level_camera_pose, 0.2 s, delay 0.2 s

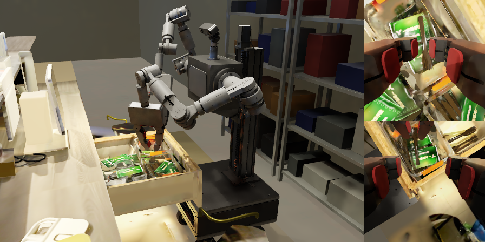R -166 668 1803, -9 90 -42, -97 0 22, 106. L -162 761 1663, 8 94 32, 95 2 -30, 36. Base. Camera 676, 0 34 94, 100 0 0
R458667701491590458403500522106 L459690666508594532595502470036 B500500500

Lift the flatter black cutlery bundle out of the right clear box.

L461700669508594532595502470052
